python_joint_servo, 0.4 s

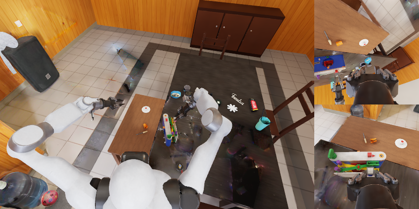R joints -118 -65 44 60 87 19 -75, 572 -224 148, -5 51 -86, 99 11 1, 24. L joints -82 -42 129 -92 94 5 -30, 624 179 272, 55 -62 -55, 83 45 33, 28. Camera -119 -62 1162, 63 -1 -77, 1 -100 2
right.servo_j([-2.065, -1.127, 0.769, 1.049, 1.525, 0.335, -1.303])
right.gripper.move(0.024)
left.servo_j([-1.430, -0.728, 2.244, -1.612, 1.640, 0.083, -0.525])
left.gripper.move(0.028)

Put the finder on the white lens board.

right.servo_j([-2.063, -1.125, 0.770, 1.043, 1.526, 0.334, -1.311])
right.gripper.move(0.036)
left.gripper.move(0.030)
